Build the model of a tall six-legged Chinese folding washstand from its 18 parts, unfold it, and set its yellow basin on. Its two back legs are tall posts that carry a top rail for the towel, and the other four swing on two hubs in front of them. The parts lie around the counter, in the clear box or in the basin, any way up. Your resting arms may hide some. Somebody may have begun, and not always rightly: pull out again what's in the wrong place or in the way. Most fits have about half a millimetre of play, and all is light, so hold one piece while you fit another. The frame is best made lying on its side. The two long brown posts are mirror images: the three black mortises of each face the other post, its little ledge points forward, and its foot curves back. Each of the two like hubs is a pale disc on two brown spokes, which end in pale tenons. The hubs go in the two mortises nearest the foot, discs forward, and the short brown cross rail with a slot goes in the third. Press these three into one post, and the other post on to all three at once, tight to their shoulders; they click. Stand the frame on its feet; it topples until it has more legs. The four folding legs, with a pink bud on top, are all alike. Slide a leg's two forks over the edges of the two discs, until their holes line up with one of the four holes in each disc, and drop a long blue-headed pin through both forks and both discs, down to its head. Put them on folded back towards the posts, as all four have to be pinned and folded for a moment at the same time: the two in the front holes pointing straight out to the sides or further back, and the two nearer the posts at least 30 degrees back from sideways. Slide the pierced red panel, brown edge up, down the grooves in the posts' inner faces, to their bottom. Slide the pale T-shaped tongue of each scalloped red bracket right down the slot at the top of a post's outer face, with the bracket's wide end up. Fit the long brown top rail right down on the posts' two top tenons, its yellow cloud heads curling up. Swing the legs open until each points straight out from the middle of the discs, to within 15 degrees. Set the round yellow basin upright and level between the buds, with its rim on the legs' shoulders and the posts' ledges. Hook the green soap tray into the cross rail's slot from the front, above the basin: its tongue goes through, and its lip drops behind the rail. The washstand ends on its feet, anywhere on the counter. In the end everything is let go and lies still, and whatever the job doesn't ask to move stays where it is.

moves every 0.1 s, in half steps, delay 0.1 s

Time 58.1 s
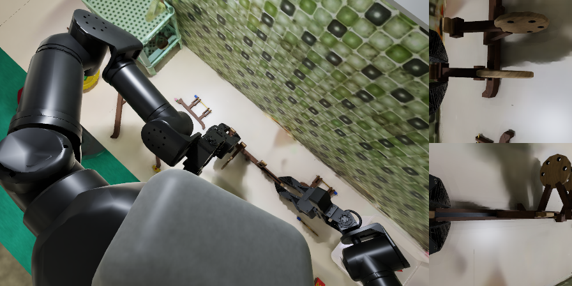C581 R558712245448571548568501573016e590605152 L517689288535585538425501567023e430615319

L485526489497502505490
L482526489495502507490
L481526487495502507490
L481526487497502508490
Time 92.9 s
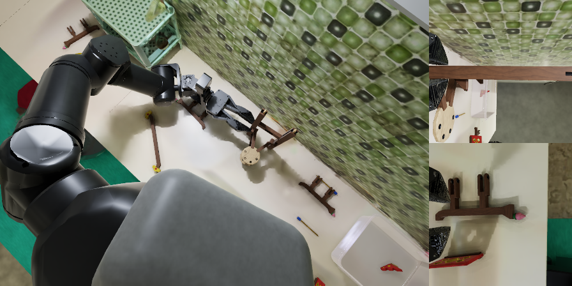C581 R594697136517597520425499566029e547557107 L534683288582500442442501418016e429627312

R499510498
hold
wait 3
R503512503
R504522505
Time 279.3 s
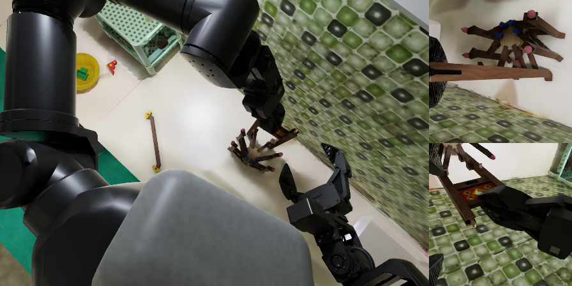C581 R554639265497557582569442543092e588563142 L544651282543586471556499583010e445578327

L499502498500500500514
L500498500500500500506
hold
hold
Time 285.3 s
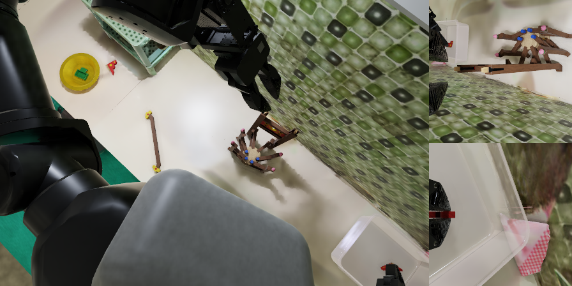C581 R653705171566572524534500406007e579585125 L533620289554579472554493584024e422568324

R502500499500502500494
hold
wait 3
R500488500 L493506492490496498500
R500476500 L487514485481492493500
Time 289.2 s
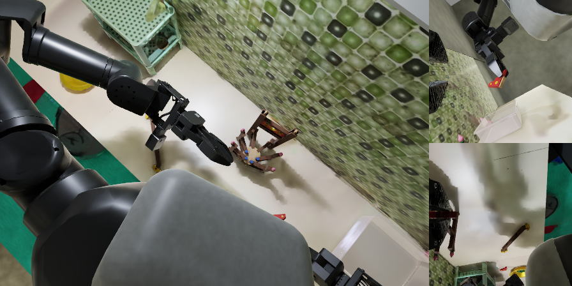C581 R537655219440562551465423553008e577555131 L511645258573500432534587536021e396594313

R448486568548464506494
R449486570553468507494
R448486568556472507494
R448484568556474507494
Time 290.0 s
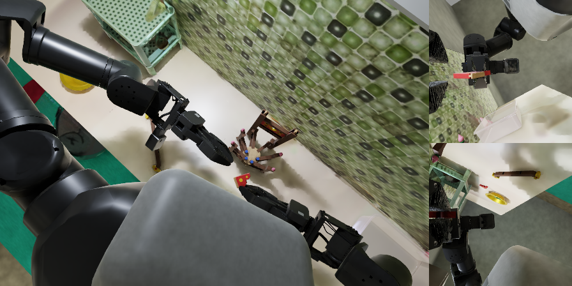C581 R516650244416518550464411472007e579612135 L511645258573500432534587536021e396594313

R486498515513496502494
R495500507
hold
hold
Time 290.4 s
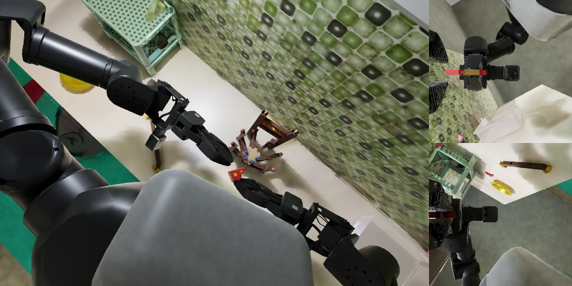C581 R514649247414513550466413464008e577617137 L511645258573500432534587536021e396594313

L506500495
L512500490
L517498483
L520496477
L522496476
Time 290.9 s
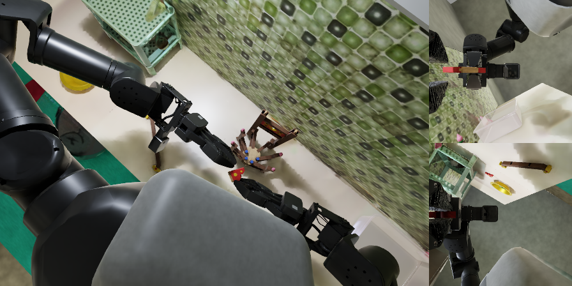C581 R514649247414513550466413464008e577617137 L514646256573501432534587537021e398595314

L520496477
L516496481
L511496485
L506496492
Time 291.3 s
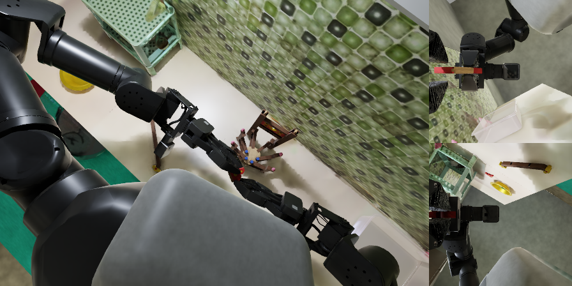C581 R514650247414513550466413464008e577617137 L518646253573500432534587537021e401597316

L502496496
L499496498502500499479
L499496498502500499479
L500498500502500499486
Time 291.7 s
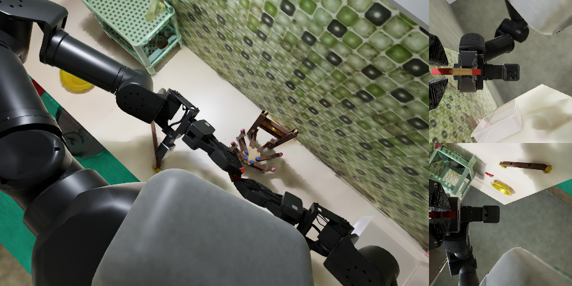C581 R514650247414513550466413464008e577617137 L518646252573500432534587536011e402598316

L501498502502500499493
L501498502502500499493
L501498502500500500493
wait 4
R500500500500500500514
R500500500500500500510
R500500500500500500508
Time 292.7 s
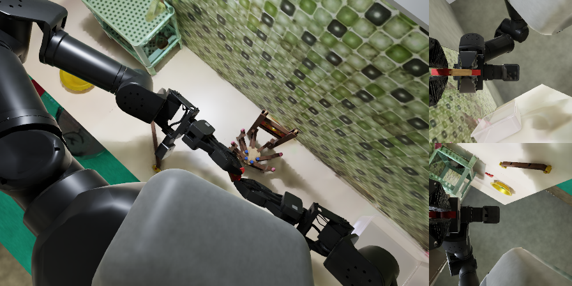C581 R514650247414513550466413464011e577617137 L518646252573500432534587536008e402598316

hold
hold
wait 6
R509498495
R519498489
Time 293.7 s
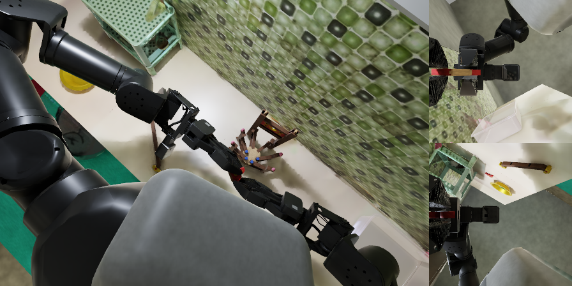C581 R514649247414512550466413464016e578617137 L518646252573500432534587537008e402597316

R534498481
R541498478497502497500
R547498484490508495506
R548494488488512495506
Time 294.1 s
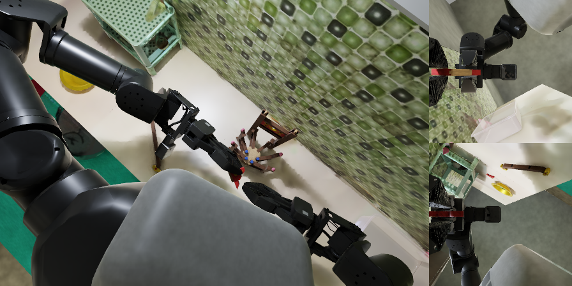C581 R520648243415514551466413465017e579610134 L518646252573500432534587537008e402597316

R546494498481520493517
R541494504477526491514
R538494507478530493522
R535496507476534494516
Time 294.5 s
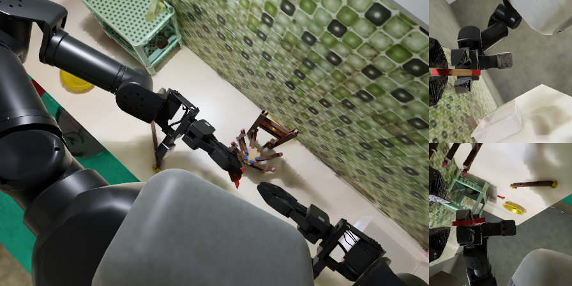C581 R530646245425524562457411483032e582595130 L518646252573500432534587537008e402597316

R532498504476534497523
R528500502479534500516
R530500504483536502522
R530496504487536503516e488414513
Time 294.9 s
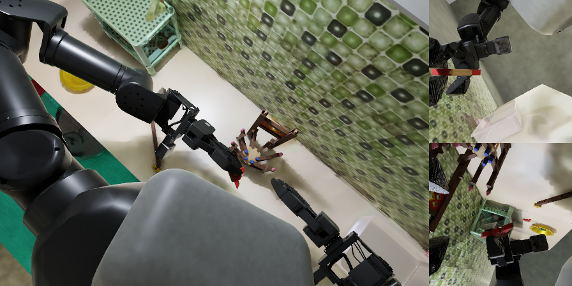C581 R539644248445535576455411508056e583571131 L518646252573500432534587537008e402597316

R531494505490538504523e485434507 L507482502507500499493
R531496505491538505516 L512462505513500500493
R529492506497538508520 L523426509521500500493
R532492509501538510513 L532408512528500502493
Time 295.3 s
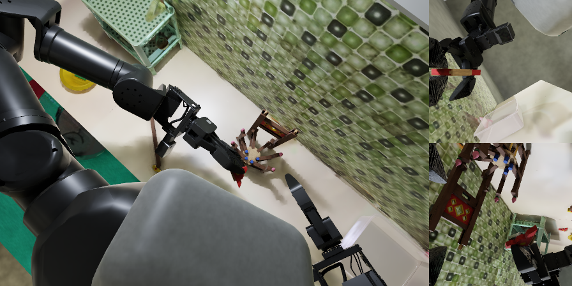C581 R547643250467538587463411525080e580559131 L520641252573506432533585542008e401595316

R531492508505538512510 L540388516536502498493
R532492509506538513506 L544386517541504499493
R528492511510536515500 L550404518547508499493
R529490512513534515500 L555426518550510499493
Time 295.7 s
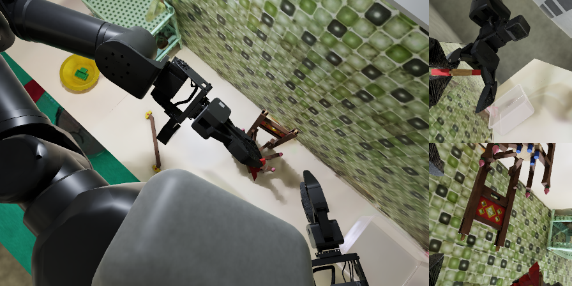C581 R556641253490532594477407529092e580563129 L528622256572525435531573561008e402586317

R528492511517534517500 L562456523554512501493
R529490512520532517500 L566476525556514504493
R525494510523528517500 L571490524558518506493
R525492510523524514500 L572494525556520507493
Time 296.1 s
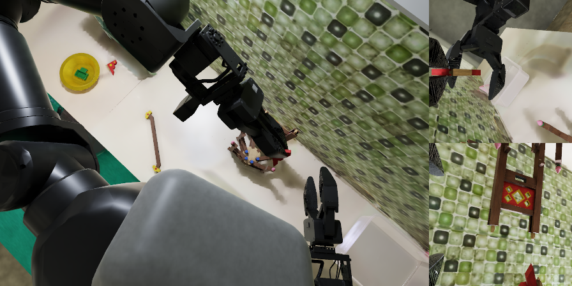C581 R563638256511519598493402520092e581577127 L539616260564551443535546582008e420576324

R521498506516518513500 L572510525555522508493
R514498504512512508500 L572522525553522510493
R507500502507506505500 L564542522549524514493e626432471
L558556521544522515493e618444462
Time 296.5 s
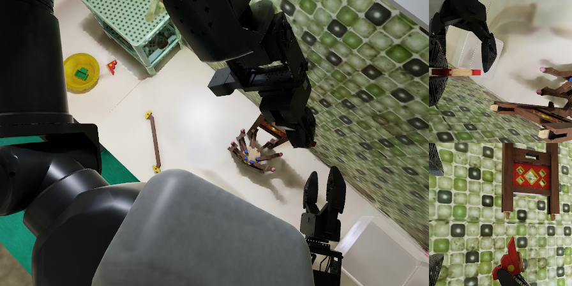C581 R567637257522509597502400509092e580589126 L553619266553574459547515587008e446563324

L541562520535516512493
L527558513522514510493
L512544508512508508493
L503534503504502505493
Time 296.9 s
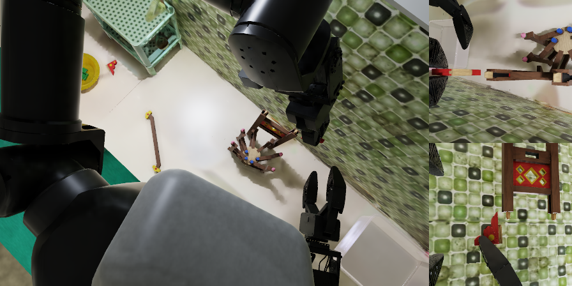C581 R567637257522509597502400508092e580590126 L561629270543585471556500583008e462556319

L498520501
L498512501
L498504501
L498504501
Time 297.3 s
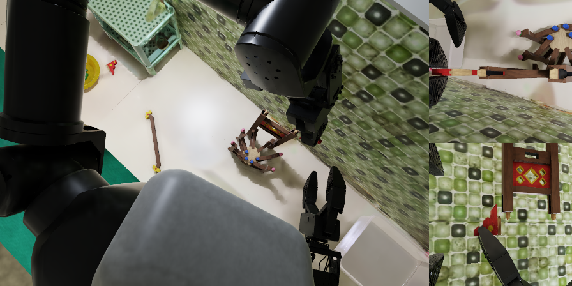C581 R567637257522509597502400508092e580590126 L561632270542586471557500582008e464557318

L498504501
L498504501
L498504501
L498504501
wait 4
L498502501
L496502501503502500493
L493504504
L491504505
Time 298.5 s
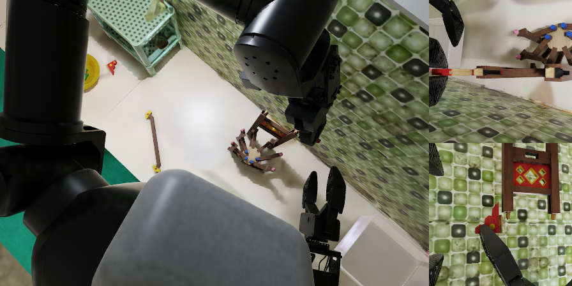C581 R567637257522509597502400508092e580590126 L560633270541587472557500582008e463557318

L492504507501502502493
L493506504
L497508503
L498508501
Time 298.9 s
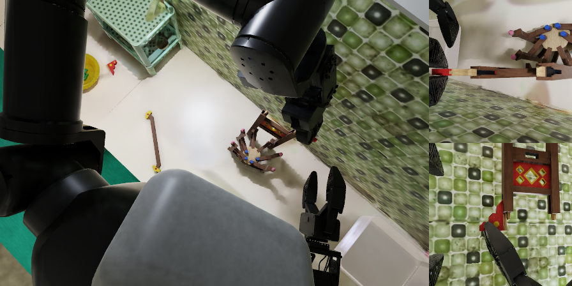C581 R567637257522509597502400508092e580590126 L559634271540587472558499581008e463558319

L500510500
L500510500
L500508500
L500504500
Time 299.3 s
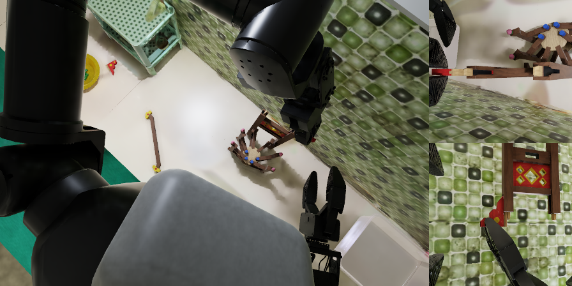C581 R567637257522509597502400508092e580590126 L559636271540587472558500581008e463558319

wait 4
L500504500
L500508500
L500514500499500498493
L500516500497498497493
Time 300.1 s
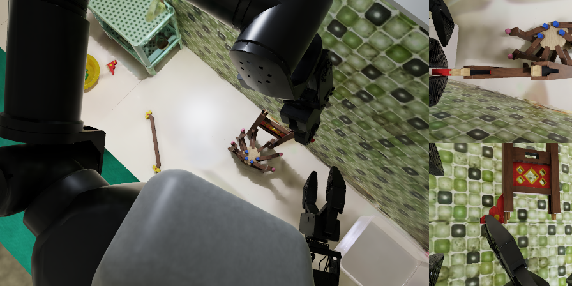C581 R567637257522509597502400508092e580590126 L559637271541587472558499581008e463559319

L497518500
L497516500497498500493
L499514498
L500512500
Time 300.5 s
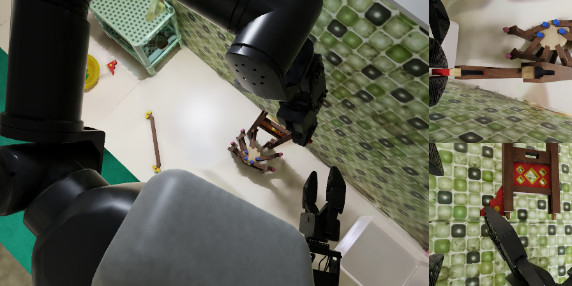C581 R567637257522509597502400508092e580590126 L559640271542586471557500582008e462562320

L498512501
L496514501
L494510500
L494506500
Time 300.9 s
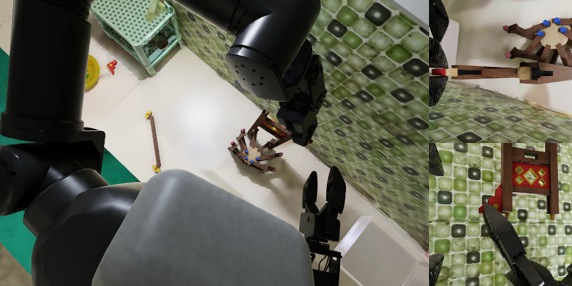C581 R567637257522509597502400508092e580590126 L559641271542586471557500582008e462563321

hold
hold
L497502500500500500520
L498502501500500500520
L500502500498500501517
